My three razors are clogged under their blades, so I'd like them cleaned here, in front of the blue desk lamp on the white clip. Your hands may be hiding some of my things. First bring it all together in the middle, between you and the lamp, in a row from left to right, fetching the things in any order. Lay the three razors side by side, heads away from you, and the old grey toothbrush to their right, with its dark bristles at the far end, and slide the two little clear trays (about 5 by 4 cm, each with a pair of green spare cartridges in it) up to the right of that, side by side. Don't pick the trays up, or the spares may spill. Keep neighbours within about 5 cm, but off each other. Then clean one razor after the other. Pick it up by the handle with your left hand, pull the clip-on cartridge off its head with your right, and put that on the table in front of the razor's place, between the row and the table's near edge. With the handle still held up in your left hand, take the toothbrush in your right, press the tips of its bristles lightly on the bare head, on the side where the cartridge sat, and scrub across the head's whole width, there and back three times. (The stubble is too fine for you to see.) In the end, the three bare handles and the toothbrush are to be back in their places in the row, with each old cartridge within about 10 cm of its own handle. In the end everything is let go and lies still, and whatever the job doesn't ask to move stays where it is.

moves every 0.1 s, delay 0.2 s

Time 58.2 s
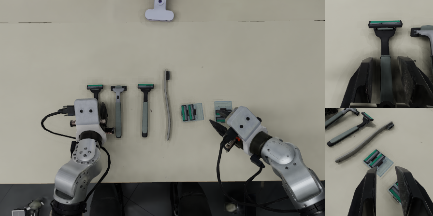C580 R524696279433554551562502578023e573658212 L455714289495561579600501506030e446691210

R500500500500500500524 L500500500501500500484
R500500500500500500505 L500500500500500500488
L500501500499500500488
L500501500499500500488
hold
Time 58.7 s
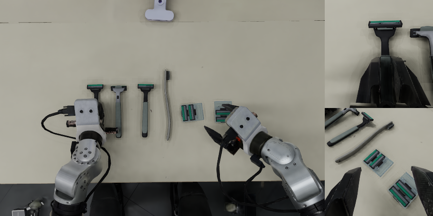C580 R524696279433554551562502578060e573658213 L455714289495560580600501505013e446691209

R494498501501496499500 L500492500503500500490
R488497501501493498500 L500484500506500500490
R472493500501484495500 L502469500511504501490
R459491499501477492500 L503459500514509501490
R445490497502469490500 L508463497513520501490
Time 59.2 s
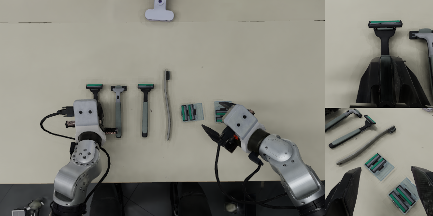C580 R521694280431554549558500582060e572658216 L454711289495557582600501505013e444691209

R439493495501466488500 L513472494509529501490
R439494495501466487500 L515482493505536502490
R444496496502467486500 L518487492503540501490
R457499497502474489500 L516492491502542502490
R467500500502479491500 L515494491502542502490
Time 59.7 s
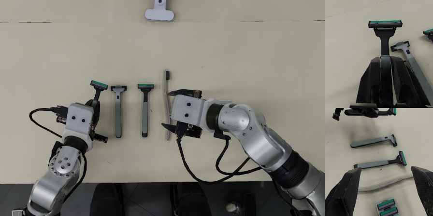C580 R494685280422560516511487599060e563658237 L458700287526547584594507467013e431685207

R483501501501489495500 L514493491504542502490
R493500502501495497500 L512492492505541502490
L510493491505540502490
R498498502 L508495491505540503490
R498496502 L504497493504533503490
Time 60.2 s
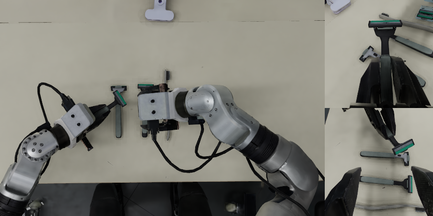C580 R484686279426567499487486598060e553656248 L466697282571547552554511416013e418674212

R497496502 L501498495504526502490
R498497501 L499498497502513501490
R499498501 L497498501502505500490
L497496502
L496495505
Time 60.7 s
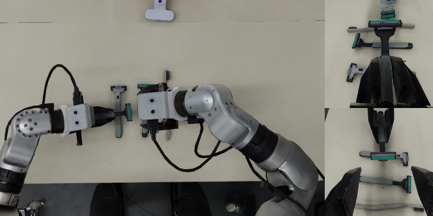C580 R483685279426568500486486598060e553656248 L469697279586548520514515402013e419672221

L497494505
L497494505
L497495504
L498496503
L499497502
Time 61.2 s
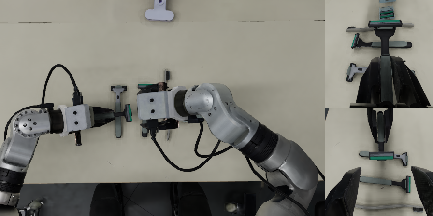C580 R483685279426568500486485598060e553656248 L468697279586548520514515402013e419672221

L499498501
hold
hold
hold
hold
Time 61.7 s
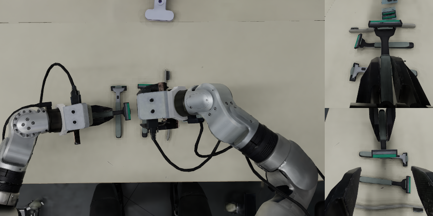C580 R483685279426568500486485598060e553656248 L468696280586547521515516402013e419672221

R497502500
R495504500
R490509500500500499500
R487512502501501498500
R486515502
R488516503500502497500
R491512503
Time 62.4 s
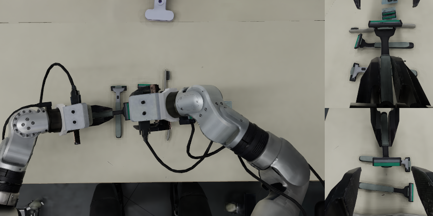C580 R478688279427568499485485598060e550658250 L468696280586547521515516402013e419672221

R495509502
R499505502
R500502501
hold
hold
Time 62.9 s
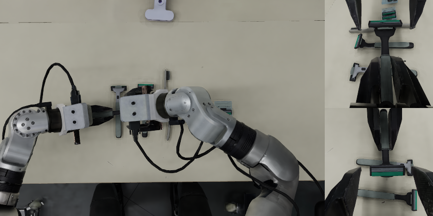C580 R475692279428570500486486598060e546659251 L468696280586547521515516402013e419672221

hold
R500501500500500500460
R500501500500500500460
R500501500500500500460
R500501500500500500464
R500500500500500500464
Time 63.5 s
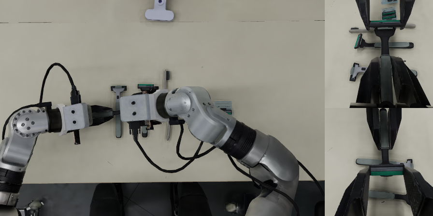C580 R475692279428570500486486598038e546659251 L468696280586547521515516402013e419672221

R500500500500500500464
hold
R501499500
R502496499
R504493499
R507488498
R509485498500501501490
R502489491498506503490 L497502502
R491496482496509505490 L497500502
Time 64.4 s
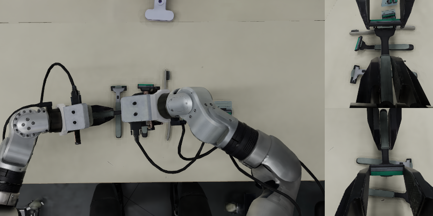C580 R477690279429570501486485598038e547660250 L468695280586547521514517402013e419671222

R474513471493515507490 L488494509
R463525466492520508490 L480487515
R458533465492521508490 L474483519
R462536469492522506490 L475481519
R471536477495517504490 L483489512
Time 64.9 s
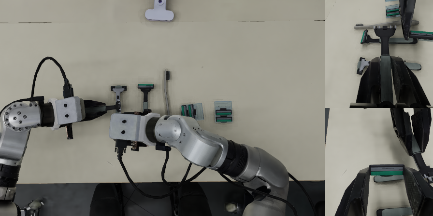C580 R465696267423563511511495599038e543671244 L462692284585548520514516402013e419670224

R479538482497512502490 L492495505
R491535493500506500490 L498498500
R493528493 L500498501
R497520495 L500498501
R497514493 L501498501e496494500
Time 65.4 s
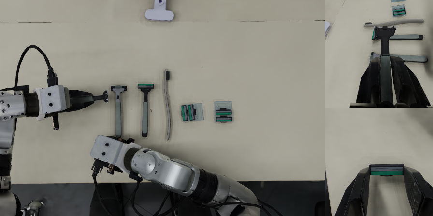C580 R457711261424561523529501596038e534683234 L458690287585548521515516402013e419667227

R497507492 Le496494500
R498504492
R498503492
R498503492
R498503492
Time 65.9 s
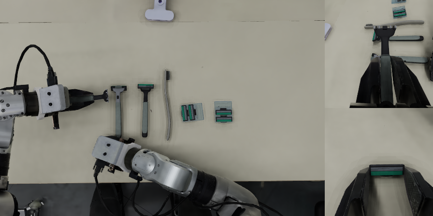C580 R457714261423560524529500596038e535683233 L458690287586547521514516402013e419666228

R499503492
R499503493
R499502494
R500502496
R501502497
